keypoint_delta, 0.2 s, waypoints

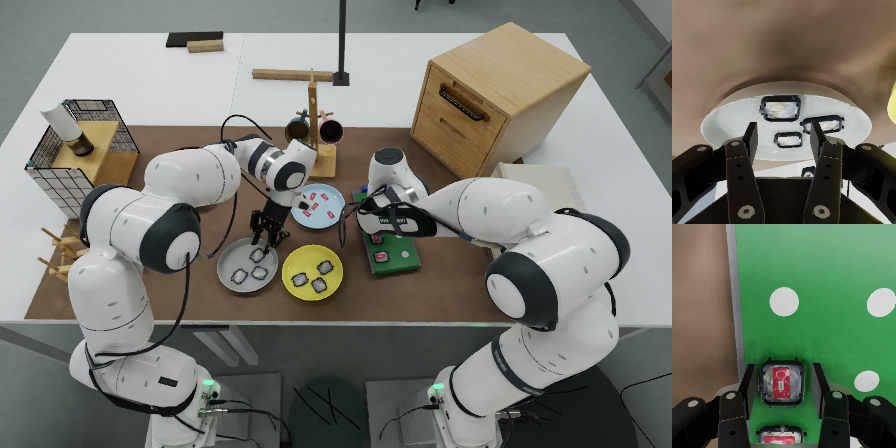R 143 988 601, 1 100 -1, 98 -1 18, 46. L -216 993 543, -42 75 -51, 76 -1 -64, 48. Camera 1037, 1 85 53, 100 -2 0

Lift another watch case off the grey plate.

R490469506505500491491501509 L495506498507504500500504506
